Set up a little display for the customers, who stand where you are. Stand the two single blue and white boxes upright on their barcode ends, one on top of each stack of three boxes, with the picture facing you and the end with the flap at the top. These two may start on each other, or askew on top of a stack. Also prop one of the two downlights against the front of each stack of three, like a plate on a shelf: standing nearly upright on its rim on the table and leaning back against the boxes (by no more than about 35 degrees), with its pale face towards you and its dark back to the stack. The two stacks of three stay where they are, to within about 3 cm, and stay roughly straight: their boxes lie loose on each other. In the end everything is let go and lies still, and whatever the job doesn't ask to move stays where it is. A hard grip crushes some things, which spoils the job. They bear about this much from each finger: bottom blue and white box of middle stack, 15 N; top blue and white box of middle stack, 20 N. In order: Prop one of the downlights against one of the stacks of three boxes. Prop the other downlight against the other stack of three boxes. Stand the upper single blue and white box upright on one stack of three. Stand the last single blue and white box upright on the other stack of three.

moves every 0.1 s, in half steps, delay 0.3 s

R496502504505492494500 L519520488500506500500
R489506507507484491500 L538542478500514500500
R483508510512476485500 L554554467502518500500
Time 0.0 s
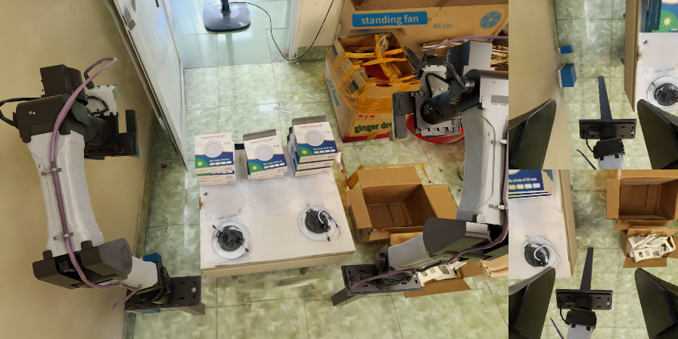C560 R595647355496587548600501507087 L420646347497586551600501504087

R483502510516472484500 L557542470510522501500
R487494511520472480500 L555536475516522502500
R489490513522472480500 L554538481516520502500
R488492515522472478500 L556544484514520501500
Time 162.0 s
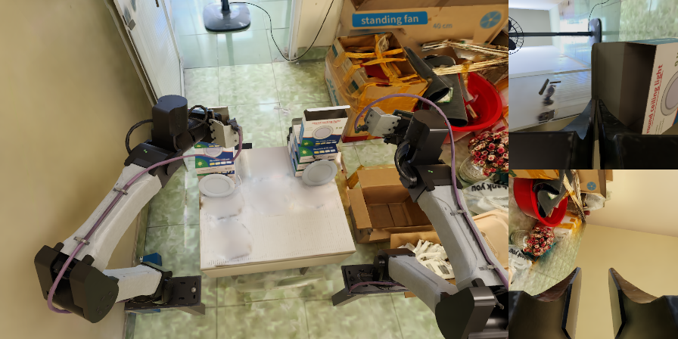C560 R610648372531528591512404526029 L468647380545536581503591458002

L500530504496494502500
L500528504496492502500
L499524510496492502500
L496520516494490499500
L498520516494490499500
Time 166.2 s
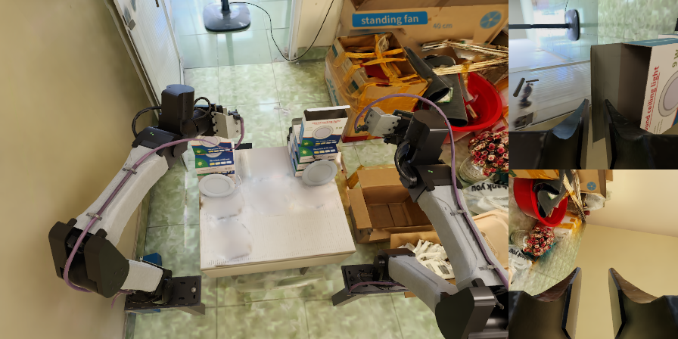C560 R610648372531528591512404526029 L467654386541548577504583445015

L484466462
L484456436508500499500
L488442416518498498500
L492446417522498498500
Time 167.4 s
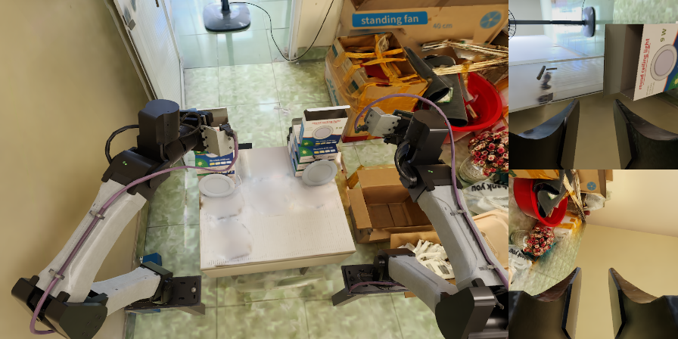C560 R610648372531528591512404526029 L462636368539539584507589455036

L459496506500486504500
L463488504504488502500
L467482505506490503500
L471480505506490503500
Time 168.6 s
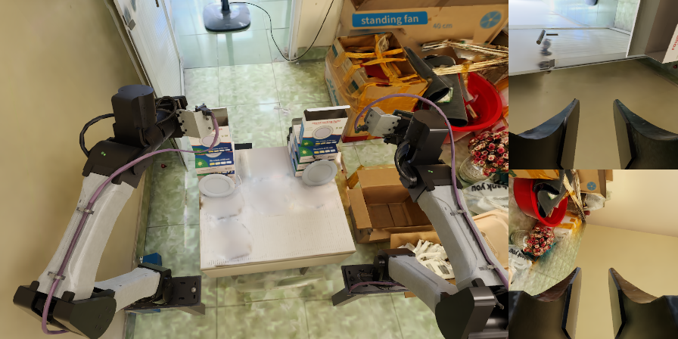C560 R610648372531528591512404526029 L448633371524541588513588455036

L494484499508498503500
L494484501508498503500
L494484501508498503500
L494484499508498503500
L494484501508498503500
L494484501508498503500
L494484499508498503500
L494484499508498503500
L494484501508498503500
L494484501508498503500
L494484499508498503500
L494484499508498503500
L494484501508498503500
L494484501508498503500
L494484501508498503500
L494484501508498503500
L494484501508498503500
L494484499508498503500
L494484499506498503500
L496484500506498501500
L496484500506498501500
L496484500506498501500
L496484500506498501500
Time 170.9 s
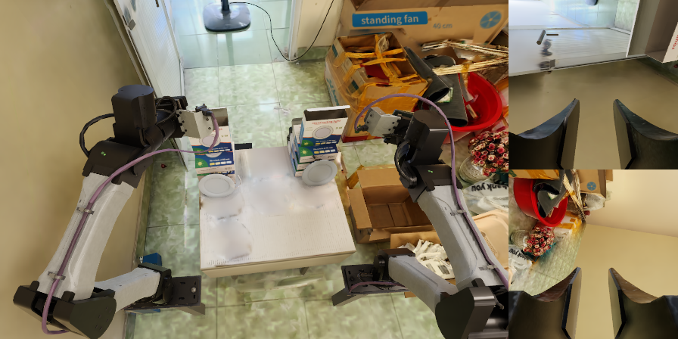C560 R610648372531528591512404526029 L448633371524541588513589455036

L496486500506498501500
L496484500506498501500
L496486500506498501500
L496486500506498501500
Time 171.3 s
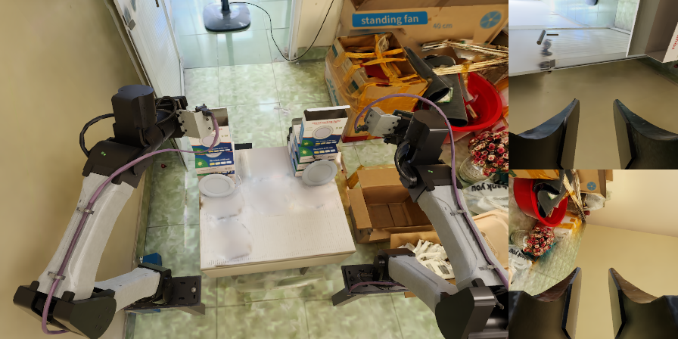C560 R610648372531528591512404526029 L448633371524541588512589455036

L496486500506498501500
L496486500506498501500
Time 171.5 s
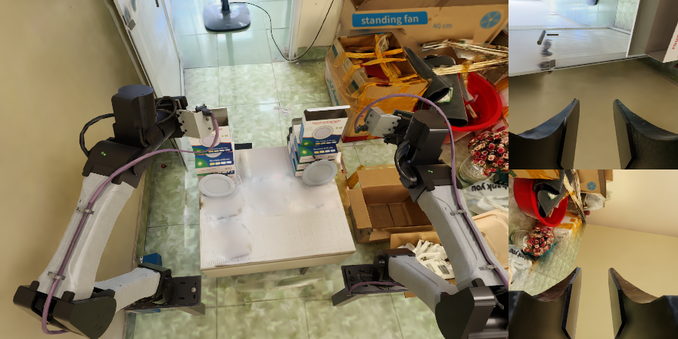C560 R610648372531528591512404526029 L448633371524541588512589455036

done
